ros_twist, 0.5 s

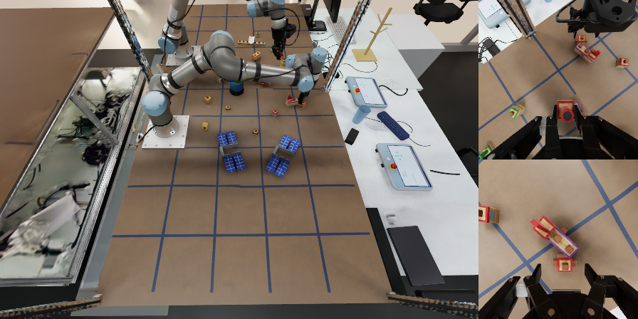R 834 -172 56, -1 0 -100, 59 81 0, 80. L 685 46 207, 20 -13 -97, -58 -81 -1, 31. Camera 434 -1131 991, -1 49 -87, 100 -1 -1

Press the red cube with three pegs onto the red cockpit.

right_twist: {linear: {x: 0.001, y: 0.004, z: -0.042}, angular: {x: 0.00, y: 0.00, z: 0.00}}
right_gripper: {position: 0.080}
left_twist: {linear: {x: 0.000, y: 0.000, z: 0.000}, angular: {x: 0.00, y: 0.00, z: 0.00}}
left_gripper: {position: 0.000}
